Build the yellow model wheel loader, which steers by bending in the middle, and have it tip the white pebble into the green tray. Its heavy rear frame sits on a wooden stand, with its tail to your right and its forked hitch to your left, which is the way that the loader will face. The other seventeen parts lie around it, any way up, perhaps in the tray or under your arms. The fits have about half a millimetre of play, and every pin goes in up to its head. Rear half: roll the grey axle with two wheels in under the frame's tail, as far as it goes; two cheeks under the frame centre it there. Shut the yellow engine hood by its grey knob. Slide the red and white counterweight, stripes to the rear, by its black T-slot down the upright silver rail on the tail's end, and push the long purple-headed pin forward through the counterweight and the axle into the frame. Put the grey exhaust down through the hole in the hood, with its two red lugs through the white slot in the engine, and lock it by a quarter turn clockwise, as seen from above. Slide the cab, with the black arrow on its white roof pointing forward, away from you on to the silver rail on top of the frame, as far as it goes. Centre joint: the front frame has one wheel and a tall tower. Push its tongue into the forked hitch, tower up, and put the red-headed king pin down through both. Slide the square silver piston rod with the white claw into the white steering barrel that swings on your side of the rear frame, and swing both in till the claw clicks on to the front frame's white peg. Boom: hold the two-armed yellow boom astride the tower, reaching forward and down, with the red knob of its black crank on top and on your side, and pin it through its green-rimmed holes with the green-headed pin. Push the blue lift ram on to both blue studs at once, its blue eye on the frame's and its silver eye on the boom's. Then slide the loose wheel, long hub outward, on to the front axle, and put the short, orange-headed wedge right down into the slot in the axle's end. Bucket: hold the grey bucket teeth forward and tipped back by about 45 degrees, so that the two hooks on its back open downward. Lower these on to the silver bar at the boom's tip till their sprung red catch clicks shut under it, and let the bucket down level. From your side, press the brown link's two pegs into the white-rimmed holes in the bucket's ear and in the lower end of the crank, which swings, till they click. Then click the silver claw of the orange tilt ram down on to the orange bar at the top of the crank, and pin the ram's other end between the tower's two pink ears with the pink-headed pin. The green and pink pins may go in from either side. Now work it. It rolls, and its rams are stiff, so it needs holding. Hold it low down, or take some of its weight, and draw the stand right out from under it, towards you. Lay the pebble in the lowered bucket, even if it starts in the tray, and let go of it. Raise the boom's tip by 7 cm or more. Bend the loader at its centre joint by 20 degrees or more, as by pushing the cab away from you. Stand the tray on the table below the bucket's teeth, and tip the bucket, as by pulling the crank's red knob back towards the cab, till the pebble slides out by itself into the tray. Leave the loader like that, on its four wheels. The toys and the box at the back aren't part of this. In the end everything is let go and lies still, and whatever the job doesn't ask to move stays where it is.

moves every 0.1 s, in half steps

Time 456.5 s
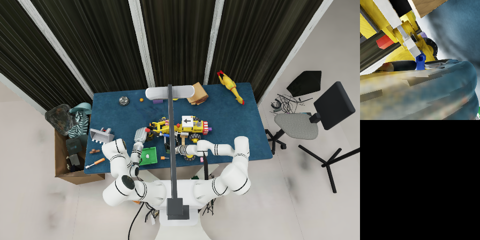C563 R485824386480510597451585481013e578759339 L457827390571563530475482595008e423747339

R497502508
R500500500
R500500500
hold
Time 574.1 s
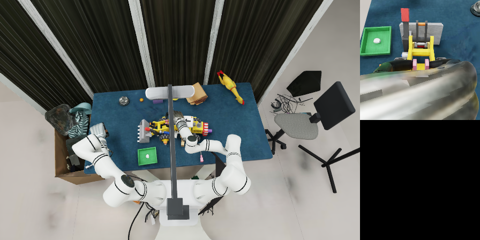C563 R478800399428569494492499600024e566760342 L385810389517589542454469583015e400722334

L554496504496536520490
L554496502496534520490
L554496501496534520490
L556498499498534520490
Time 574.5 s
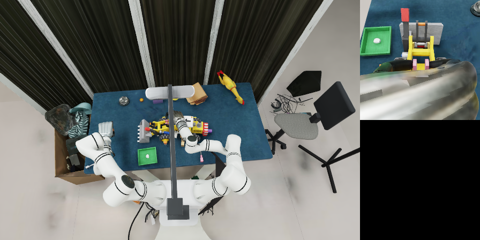C563 R478800399428569494492499600024e566760342 L395809390513592537481466592015e403723337

L556498497498534522490
L557500495498534522490e509506507
L557498493500534520490e508508505
L555500489502532518490
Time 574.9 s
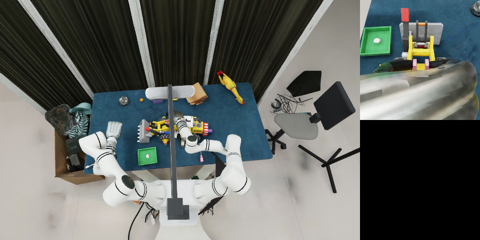C563 R478800399428569494492499600024e566760342 L406808389506594534509465593015e406724339

L555502489502534520490
L557502487502534520490
L557500485504534522490
L556502483504532520490
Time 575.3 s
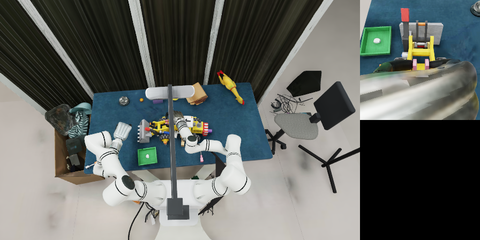C563 R478800399428569494492499600024e566760342 L417808386499593536537466587015e411727341

L556506481504532520490
L554506478504534520490
L556506477504534518490e506510500
L554506476508532521490e500508498
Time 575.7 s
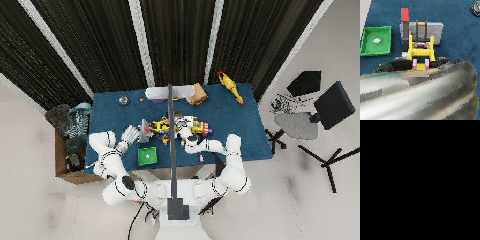C563 R478800399428569494492499600024e566760342 L428808382493591542562471573015e414729342

L552508476508532519490
L552510474509532517490
L550508472508534519490
L551510470508534519490e504510498
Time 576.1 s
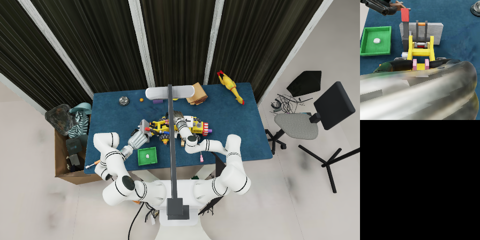C563 R478800399428569494492499600024e566760342 L438810377491586550581477554015e417733343

L551512470510532519490e498510496
L547518470511532517490
L547520470511532515490
L545526470513532517490
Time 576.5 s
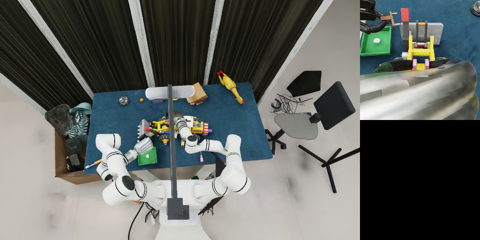C563 R478800399428569494492499600024e566760342 L447813372492579560593485533015e419736342

L547528470513534515490e508522495
L546534474513534515490e506520495
L542540477513532515490
L535552517505522510490
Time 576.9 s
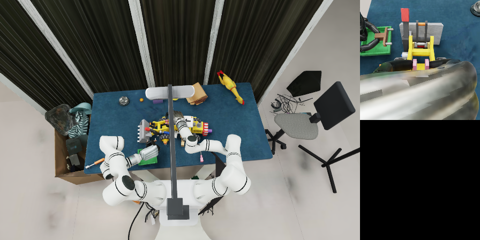C563 R478800399428569494492499600024e566760342 L456820369498573568599493510015e422741342

L523564556498512506490
L512534547502506504490
L505510510
L502502496
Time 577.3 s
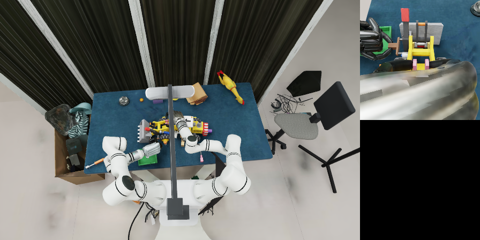C563 R478800399428569494492499600024e566760342 L458826375499573568600495506015e424743342

L502502496
L502502498
hold
L502502496
L502502496
L502502498
L502502498
L500502496
L500502496
L502502498
L500502498
L500502498
L500502498
L502502498
L502502498
L500502498
L500502498
hold
L500502496
L500502496
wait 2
L500504498
L500506498500504500490
L500506500
hold
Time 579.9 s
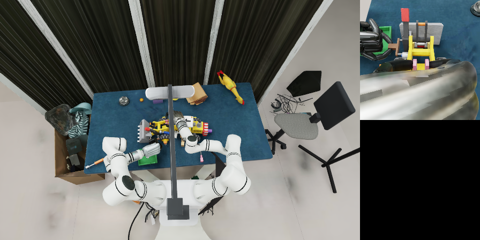C563 R478800399428569494492499600024e566760342 L458827375501573568600495504015e424743341

hold
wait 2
L500500502
L500500504
L500498506
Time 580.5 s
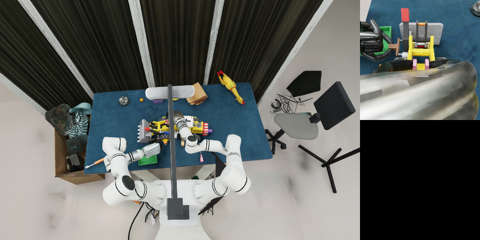C563 R478800399428569494492499600024e566760342 L458827375501573568600495504015e424744341

L499498508
L499498510
L499498510
L499498510
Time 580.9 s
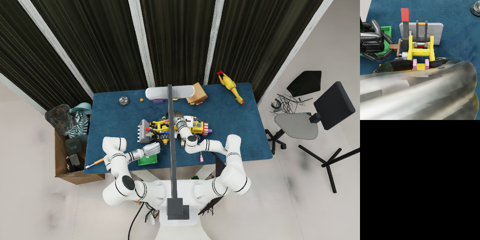C563 R478800399428569494492499600024e566760342 L458827376501574568600495504015e424743341

L499496512
L499496512
L497496512
L500500500500500500490
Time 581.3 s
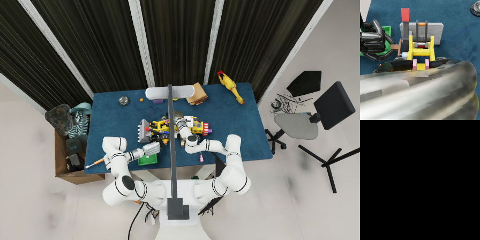C563 R478800399428570495492499600024e566760342 L458827377501574567600495504015e424743341

hold
hold
hold
L498496496
L497492492502498500490
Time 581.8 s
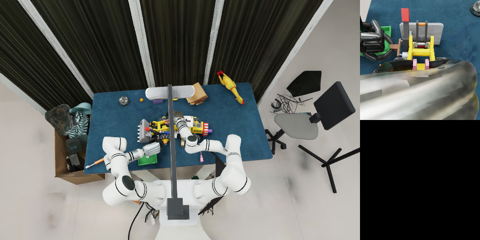C563 R478800399428569495492499600024e566760342 L458827376501574568600495504015e424743341

L497492492
L499494494
L498496500
hold
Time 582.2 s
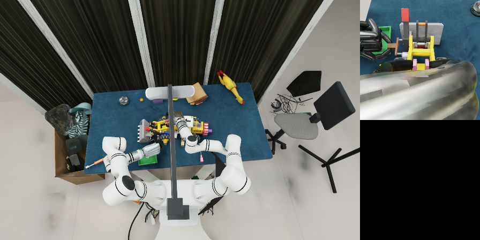C563 R478800399428570495492499600024e566760342 L458826375500574568600495505015e424743341

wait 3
L500496504
L500494506
L500496504
hold
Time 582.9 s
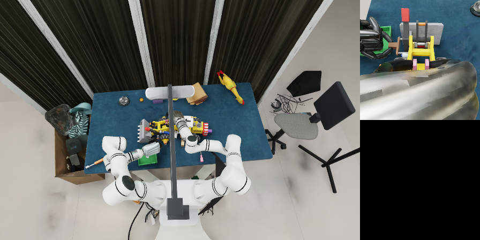C563 R478800399428570495492499600024e566760342 L457826376500573568600495505015e424742342

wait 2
L500504500
L500506502
L500504502
hold
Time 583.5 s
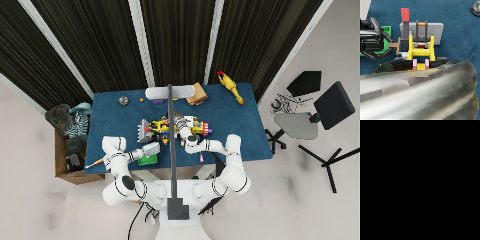C563 R478800399428570495492499600024e566760342 L457826376501573568600495504015e424743342

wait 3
L500504502
L502504502
hold
hold
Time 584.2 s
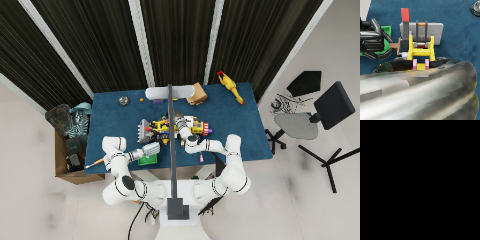C563 R478800399428570495492499600024e566760342 L458827376500573568600495504015e424743342

hold
hold
L500500502
L500500504
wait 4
L500498502
L500498504
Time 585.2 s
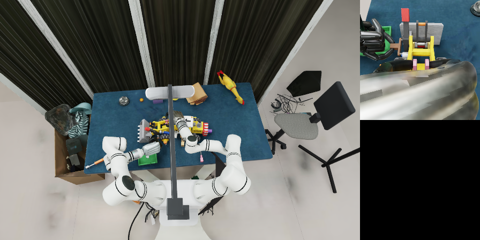C563 R478800399428570495492499600024e566760342 L458827377501574568600495504015e424743342

L500498504
L500498504
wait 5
L498498502
L498498504
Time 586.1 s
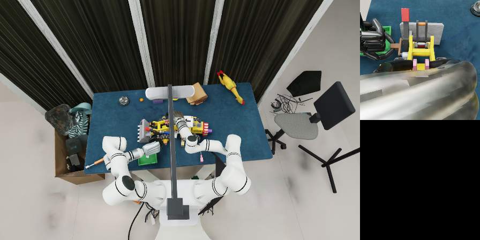C563 R478800399428570495492499600024e566760342 L458826377500574568600495504015e424743342

L498498504
hold
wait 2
L500498504502500502490
L500500504501502506490
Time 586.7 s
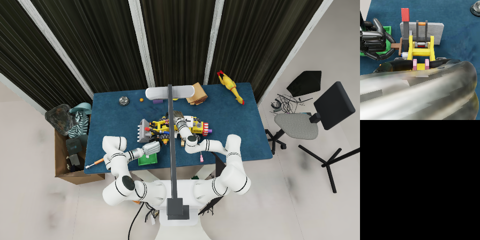C563 R478800399428569495492499600024e566760342 L457827377500574568600497504015e424742342

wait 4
L500498504
L500498504
L500498504
L500500504
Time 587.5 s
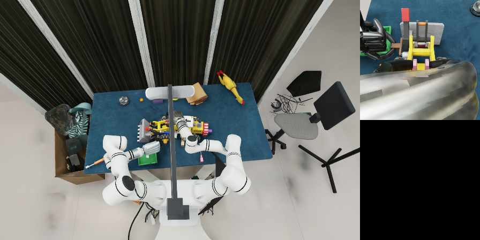C563 R478800399428569495492499600024e566760342 L457827378499574568600498504015e425741342

hold
hold
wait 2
L498498502502498498490
L498498502502498496490
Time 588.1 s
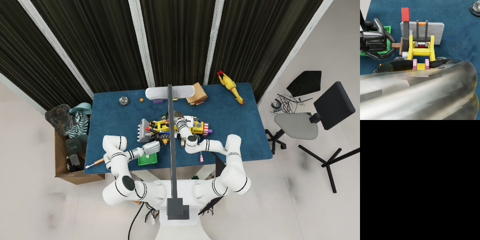C563 R478800399428570495492499600024e566760342 L457827378499573568600498504015e424742342

hold
hold
hold
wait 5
L500500502500502498490
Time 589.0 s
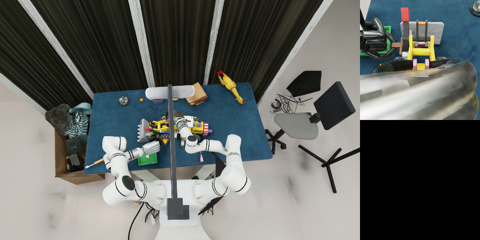C563 R478800399428570495492499600024e566760342 L457826378500573568600496504015e424742342

L500502504
hold
hold
hold
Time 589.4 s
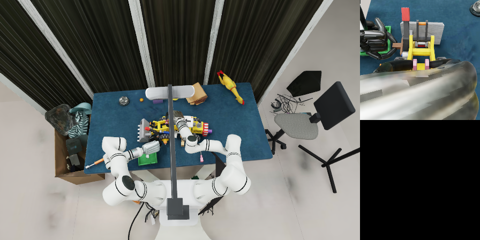C563 R478800399428570495492499600024e566760342 L457827379501573568600495504015e424743341

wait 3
L500502502
L500500504
hold
hold
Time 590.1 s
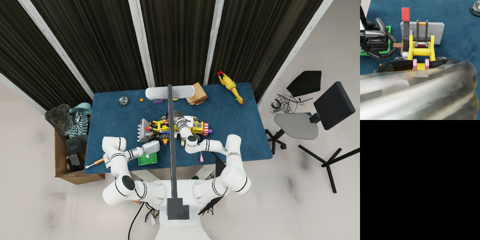C563 R478800399428570495492499600024e566760342 L457827379501573569600496503015e424743341

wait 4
L500502502
L500502504
L500502504
hold
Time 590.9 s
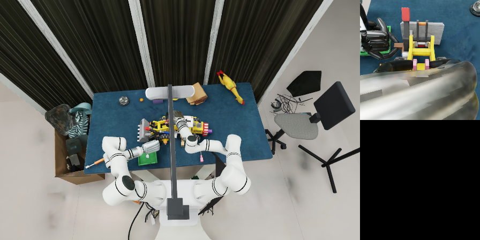C563 R478800399428570495492499600024e566760342 L457827380501573569600496503015e424743342

hold
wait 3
L500500502
L500500504
hold
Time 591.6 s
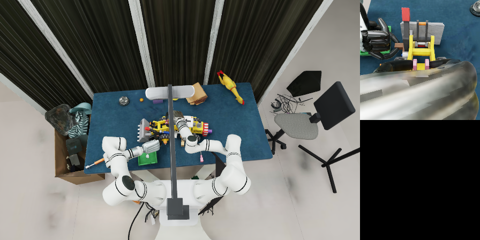C563 R478800399428570495492499600024e566760342 L457827380501573568600495504015e424743342

hold
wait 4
L500500504
L500500506
hold
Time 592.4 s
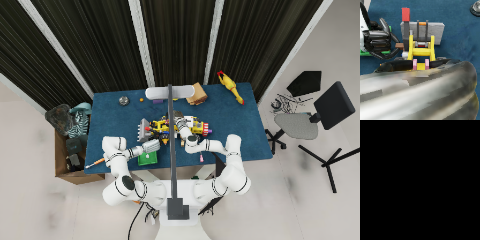C563 R478800399428570495492499600024e566760342 L457827381501573568600495504015e424743342

hold
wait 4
L500500504
L500500506
L498500504
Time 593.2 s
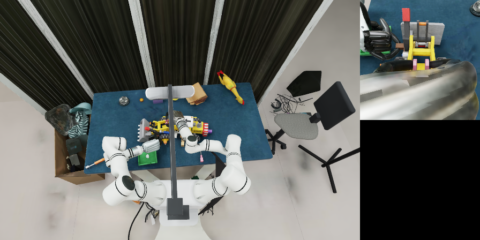C563 R478800399428570495492499600024e566760342 L457827381501573568600495503015e424743342

L498498504
L498498504
L498500504
L498500504
L498498504
L498498504
L498498504
L498500504
L498500504
L498498506
L498498506
L498498506
L498498506
L498498506
L498498506
L498498506
L498498506
L498498506
L498498506
L498498506
L498498506
L498498500
L499498494
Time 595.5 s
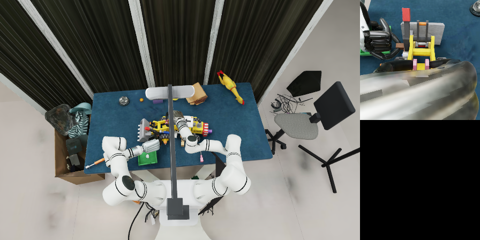C563 R478800399428570495492499600024e566760342 L457827381501573568600496503015e424743342

L499500494
L500500496
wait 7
L502500494
L503502488498502502490
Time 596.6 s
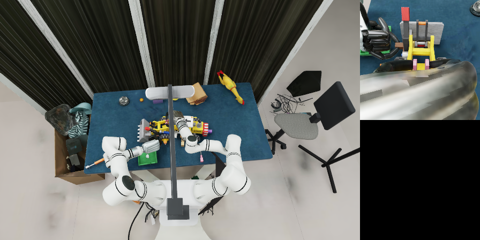C563 R478800399428570495492499600024e566760342 L457827380501573569600496504015e424743342

L503502490
L500502496
hold
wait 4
L500502494
